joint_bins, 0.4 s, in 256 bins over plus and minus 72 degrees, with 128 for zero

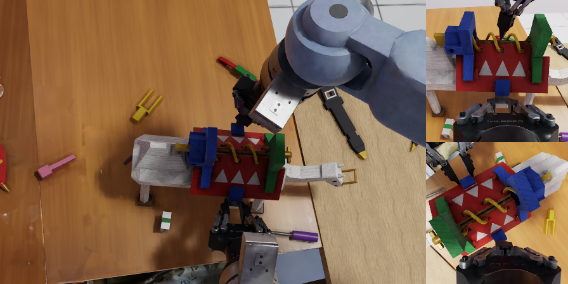R joints 28 81 -72 59 3 5 -67, 592 46 144, 9 14 -99, 57 81 16, 0. L joints 32 -55 36 -116 -81 21 -72, 469 58 100, 70 -7 -71, -9 -100 1, 22. Camera 294 213 872, 34 -16 -93, -6 -99 14

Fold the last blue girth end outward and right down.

127 128 128 128 127 127 129 0 128 128 128 128 128 128 128 0
